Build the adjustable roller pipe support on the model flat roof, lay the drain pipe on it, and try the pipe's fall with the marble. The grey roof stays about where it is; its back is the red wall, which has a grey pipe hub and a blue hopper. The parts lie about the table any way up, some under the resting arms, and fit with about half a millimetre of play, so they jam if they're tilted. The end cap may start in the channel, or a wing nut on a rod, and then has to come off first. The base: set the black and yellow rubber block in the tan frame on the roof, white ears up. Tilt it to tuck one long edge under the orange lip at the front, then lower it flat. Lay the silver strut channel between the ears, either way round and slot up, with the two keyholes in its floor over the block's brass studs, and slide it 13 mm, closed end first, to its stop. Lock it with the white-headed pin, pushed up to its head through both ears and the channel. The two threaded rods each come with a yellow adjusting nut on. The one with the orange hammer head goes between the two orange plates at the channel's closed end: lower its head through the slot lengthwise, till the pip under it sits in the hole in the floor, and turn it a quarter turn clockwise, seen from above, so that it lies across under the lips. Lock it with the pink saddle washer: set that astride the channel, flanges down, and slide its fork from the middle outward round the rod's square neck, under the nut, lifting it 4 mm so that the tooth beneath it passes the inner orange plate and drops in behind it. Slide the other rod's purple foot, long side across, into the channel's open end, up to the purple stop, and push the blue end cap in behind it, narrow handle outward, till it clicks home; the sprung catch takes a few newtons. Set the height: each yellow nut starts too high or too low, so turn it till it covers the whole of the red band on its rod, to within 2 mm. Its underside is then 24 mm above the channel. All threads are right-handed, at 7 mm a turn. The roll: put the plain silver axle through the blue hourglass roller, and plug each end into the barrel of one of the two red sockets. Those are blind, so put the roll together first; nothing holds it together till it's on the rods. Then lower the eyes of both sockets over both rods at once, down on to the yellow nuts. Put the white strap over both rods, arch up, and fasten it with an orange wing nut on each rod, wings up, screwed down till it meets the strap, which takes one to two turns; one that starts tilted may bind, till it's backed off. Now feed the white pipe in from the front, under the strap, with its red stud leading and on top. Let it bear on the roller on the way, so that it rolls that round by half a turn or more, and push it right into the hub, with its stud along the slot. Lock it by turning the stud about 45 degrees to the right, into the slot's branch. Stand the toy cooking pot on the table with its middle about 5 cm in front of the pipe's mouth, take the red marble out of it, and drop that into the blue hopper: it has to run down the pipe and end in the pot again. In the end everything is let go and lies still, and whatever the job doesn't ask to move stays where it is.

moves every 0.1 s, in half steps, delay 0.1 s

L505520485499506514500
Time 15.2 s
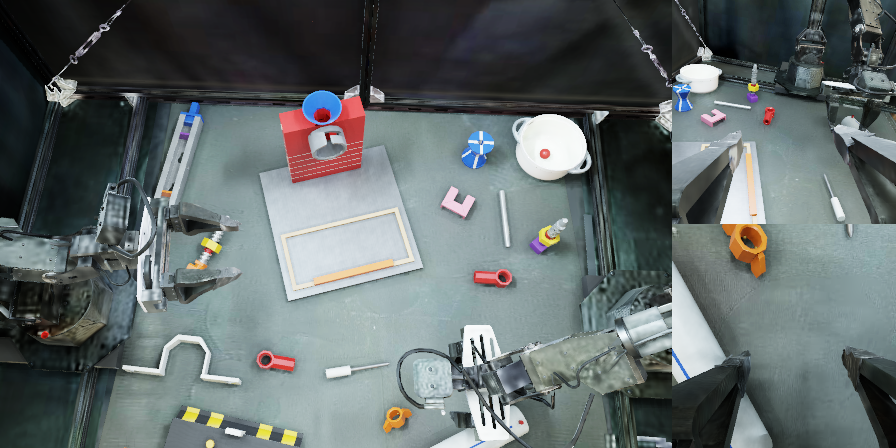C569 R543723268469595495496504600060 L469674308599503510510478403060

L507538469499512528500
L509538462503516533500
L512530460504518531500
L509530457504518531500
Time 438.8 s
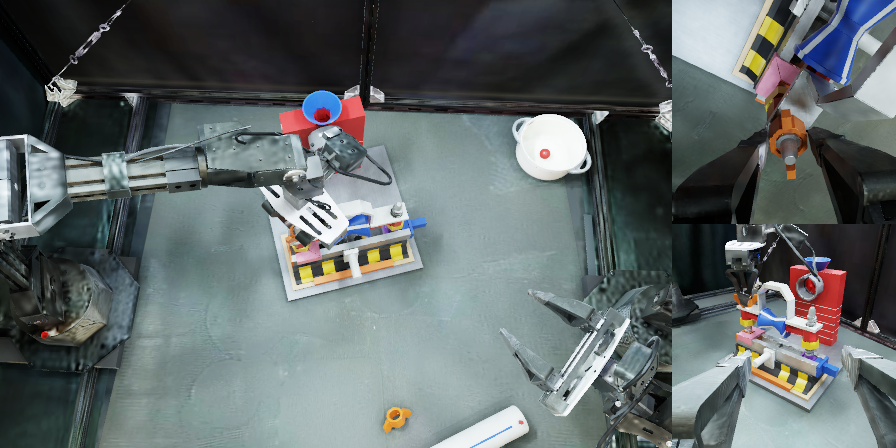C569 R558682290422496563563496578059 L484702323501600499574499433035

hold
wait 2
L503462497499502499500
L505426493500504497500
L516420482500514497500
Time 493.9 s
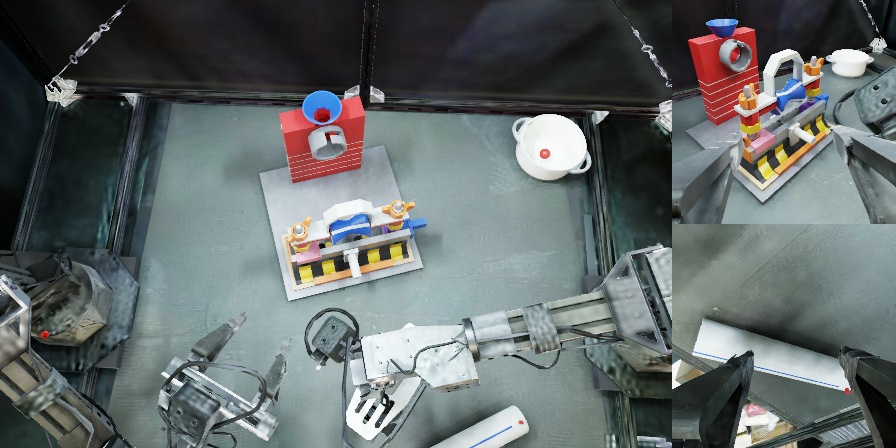C569 R525710262521597490553497585056 L477685285549508587587494451059

R494512457493460504500
R492510456491460505500
R491510457491458505500
R489508458491458505500
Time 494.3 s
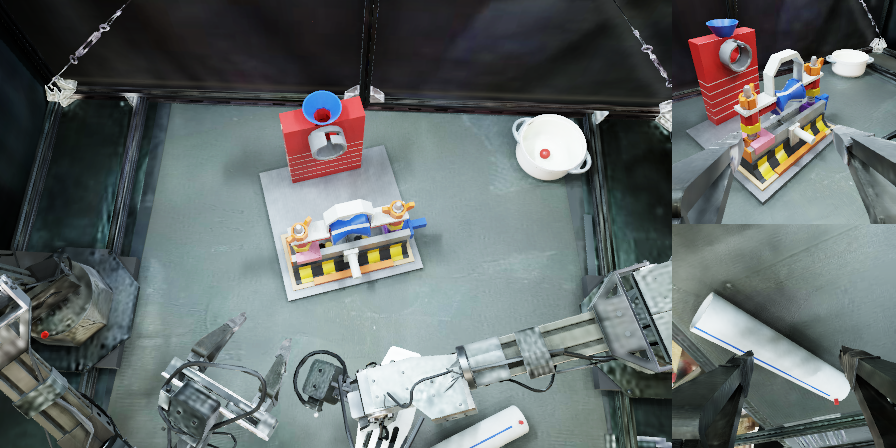C569 R525713255522597491529502596056 L477685285549508587587494451059

R489508458491460505500
R491512460491460502500
R488510460491460505500
R489510461491460505500
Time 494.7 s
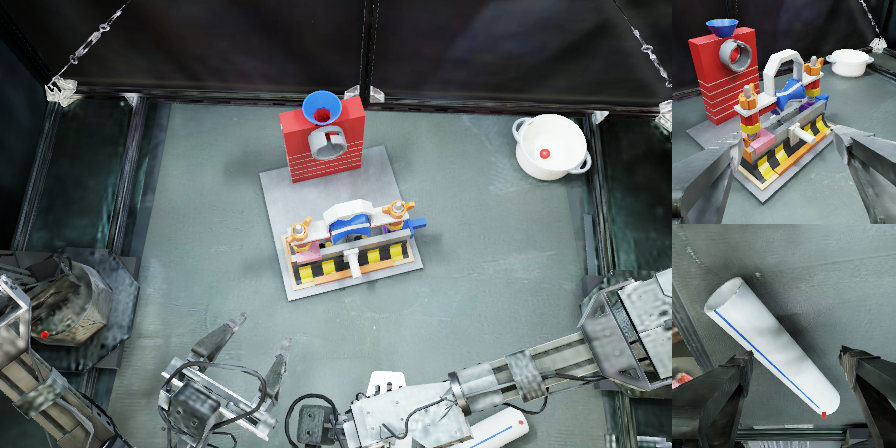C569 R524716249523597492503507600056 L477685285549508587587494451059

R489508458491460505500
R491506460491462505500
R492502470494474505500
R493500474494478505500
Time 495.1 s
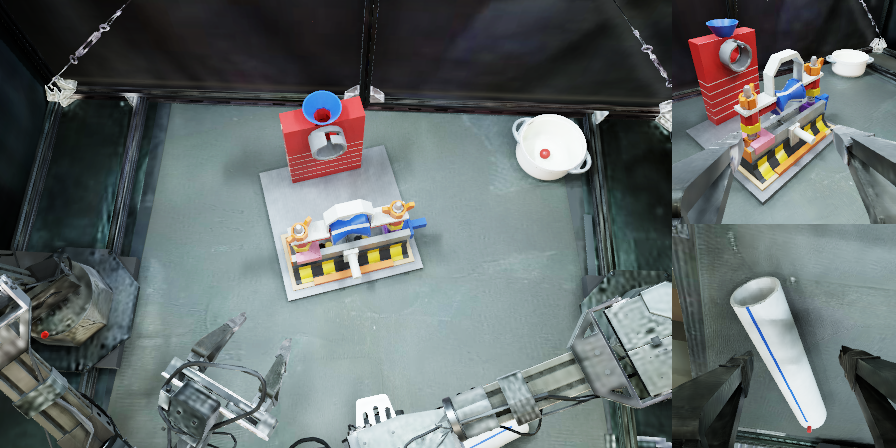C569 R524718243523597493482511598056 L477685285549508587587494451059

R493500477494480505500
R491500478494480505500
R493498477494482505500
R492496483496488504500
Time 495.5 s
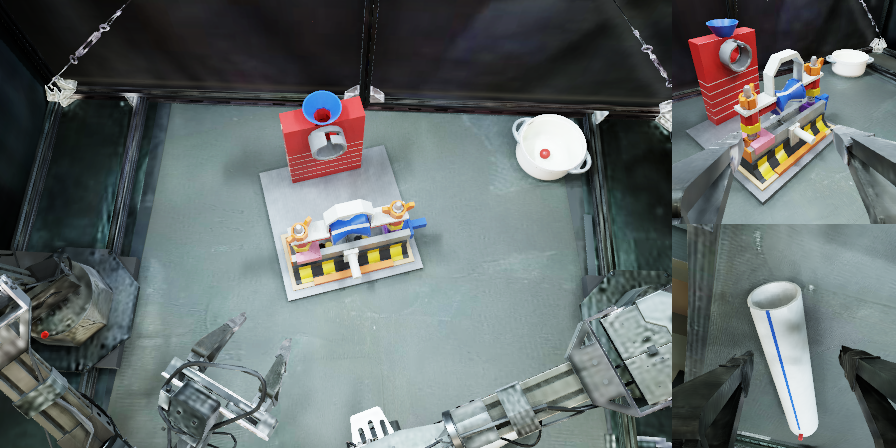C569 R524720240523597494468513594056 L477685285549508587587494451059

R495498486497490503500
R496500487497488503500
R498500486496486504500
R496500487497488503500
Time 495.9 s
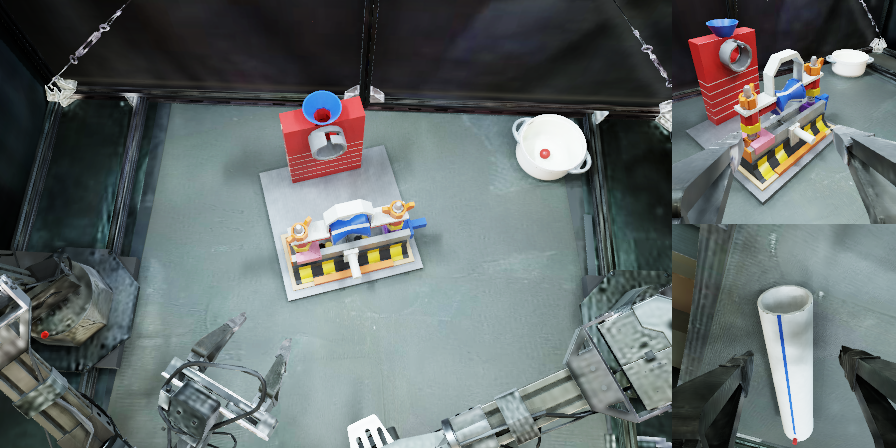C569 R524721238523597494462514591056 L477685285549508587587494451059

R496498490497492503500
R497496494
R494494497
R496494496
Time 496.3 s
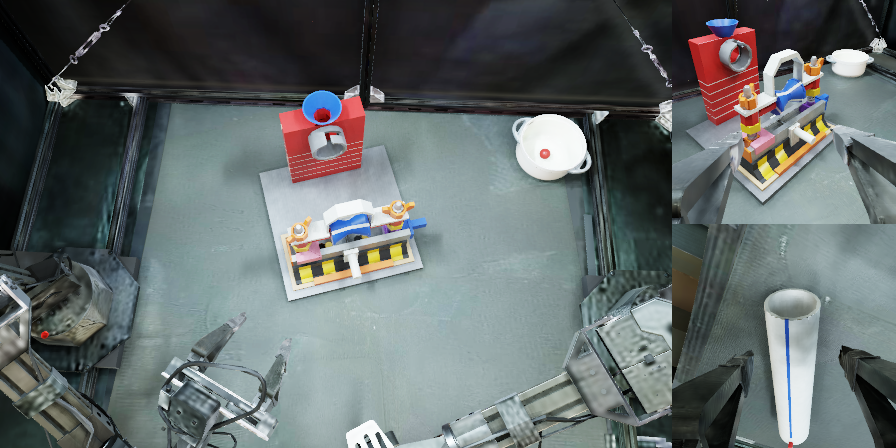C569 R524721237523597495459515590056 L477685285549508587587494451059

R496494496
R497494497
R497494497
R497494497
R497492497
R499494499
R499494499
R499496499
R499496499
R499496499
R500496500
R499496501
R499496501
hold
R499496501
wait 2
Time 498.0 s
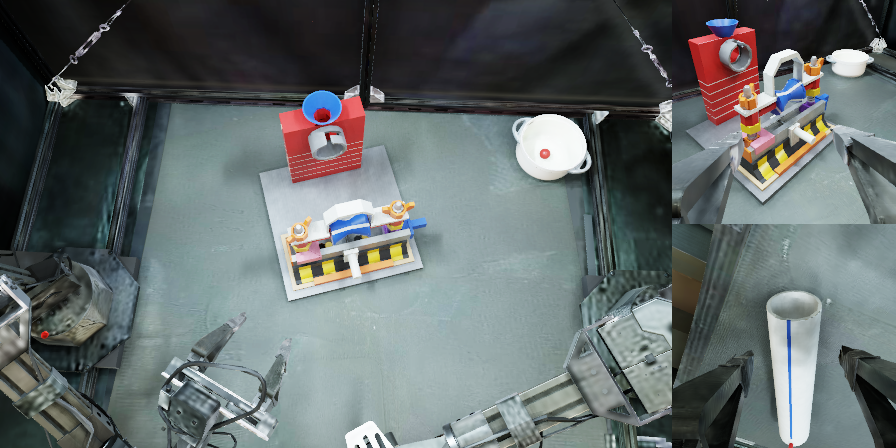C569 R524721237522597494458515590056 L477685285549508587587494451059

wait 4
R507520499504502502500
R513538499510500502500
R516536499508500500500
R517538501507500499500
R518542502506502497500
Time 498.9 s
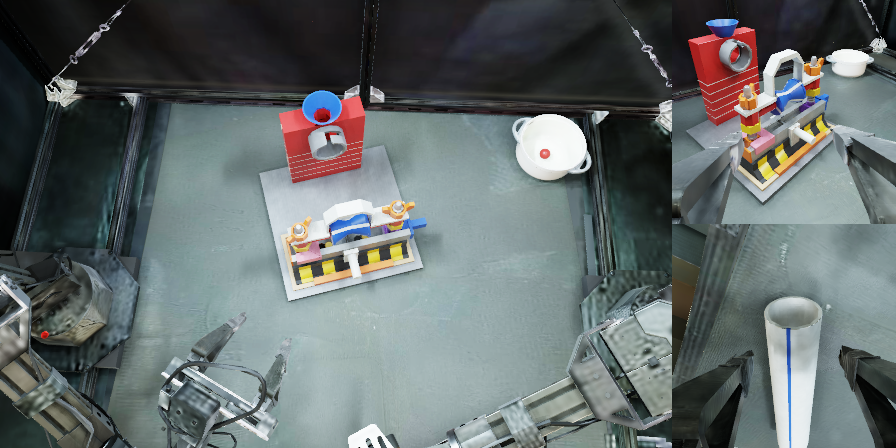C569 R524724236519598497457511590056 L477685285549508587587494451059

R517544506509502498500
R514534504506500497500
R515532502504500496500
R517536504504502496500
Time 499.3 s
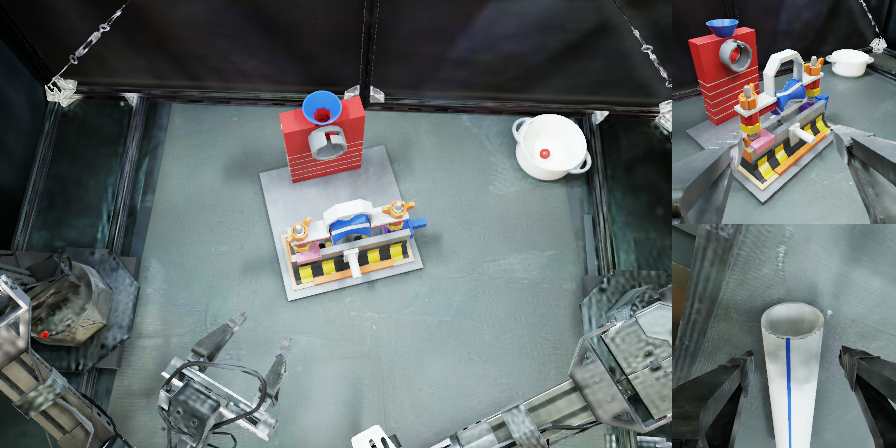C569 R525727237518598498458509590056 L477685285549508587587494451059

R515536505503502494500
R515536505505500493500
R514532504505500493500
R511534503503500494500
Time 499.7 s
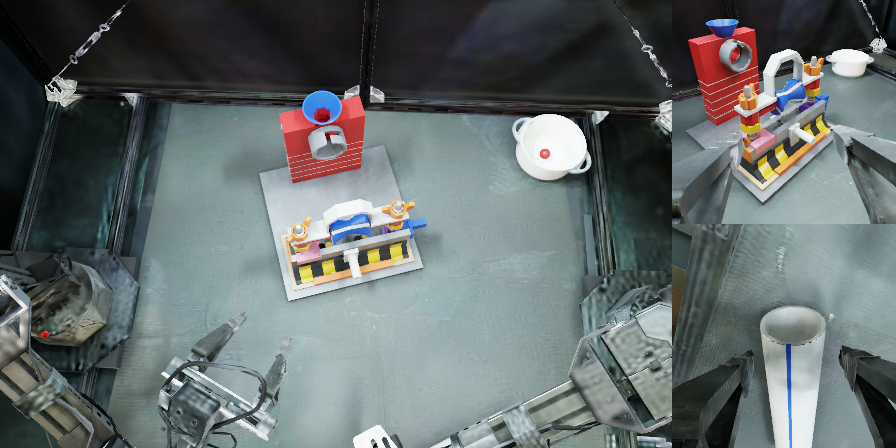C569 R525729237518598498458509590056 L477685285549508587587494451059

R510538499
R511536501
R513532502503500494500
R511526501
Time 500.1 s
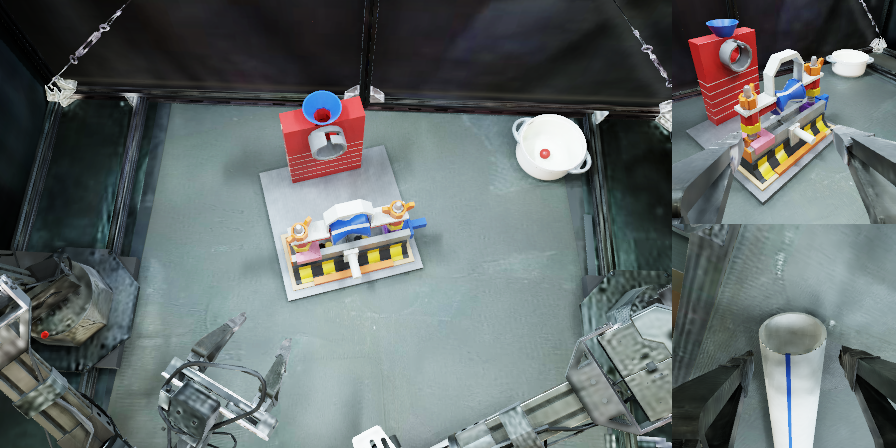C569 R525731237517599498458509590056 L477685285549508587587494451059

R514526504503500494500
R515526502503500494500
R515526502505500493500
R510520502
